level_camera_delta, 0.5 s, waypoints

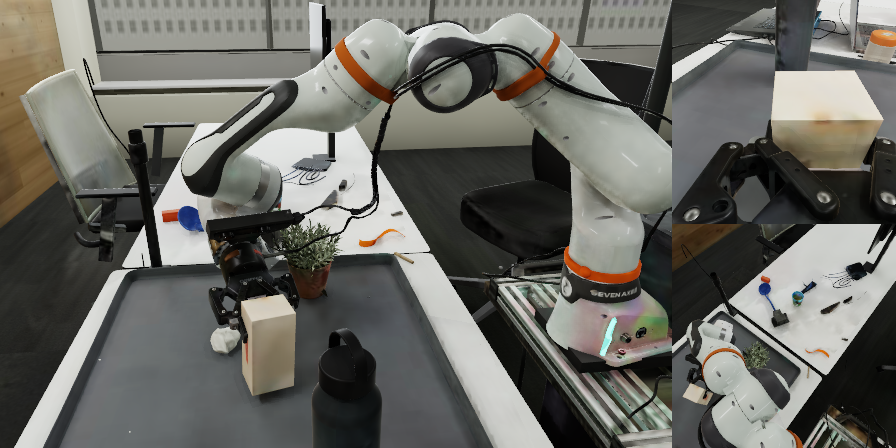R -105 482 685, 39 35 -85, -91 -2 -42, 69. Camera 593, 0 40 92, 100 0 0

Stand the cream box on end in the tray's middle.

R496519500500500497459
